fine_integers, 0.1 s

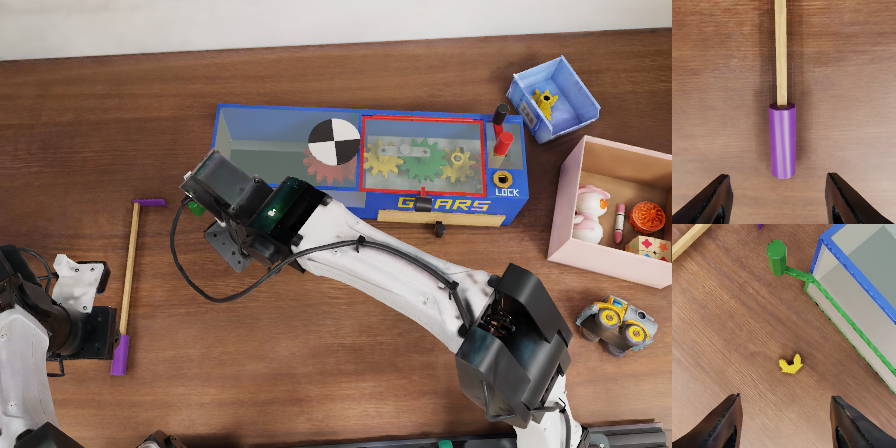R 321 156 158, 34 36 -87, 69 -72 -3, 44. L 191 365 89, 11 -1 -99, -3 -100 0, 45. Camera 28 23 885, 37 -1 -93, -5 -100 -1
32097,15620,15829,-26485,-10500,-6826,4440,19109,36524,8865,31309,-449,1660,4536

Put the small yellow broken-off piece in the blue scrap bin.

31900,14730,11586,-25782,-12321,-6035,4372,19117,36525,8843,31312,-472,1660,4608
